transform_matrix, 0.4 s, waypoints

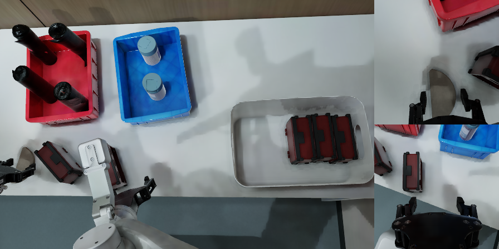R 494 -9 169, 43 14 -89, 37 -93 3, 69. L 552 329 32, 46 -9 -88, -17 -98 0, 59. Camera 459 -194 861, 25 10 -96, 4 -100 -9
right matrix: 0.820 0.373 0.434 0.494 0.347 -0.927 0.142 -0.009 0.455 0.034 -0.890 0.169; gripper: 0.069
left matrix: 0.870 -0.175 0.461 0.552 -0.153 -0.985 -0.086 0.329 0.469 0.004 -0.883 0.032; gripper: 0.059

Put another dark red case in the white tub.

right matrix: 0.816 0.394 0.422 0.483 0.354 -0.919 0.173 0.034 0.456 0.008 -0.890 0.153; gripper: 0.065
left matrix: 0.870 -0.175 0.462 0.552 -0.152 -0.985 -0.086 0.329 0.470 0.004 -0.883 0.032; gripper: 0.060
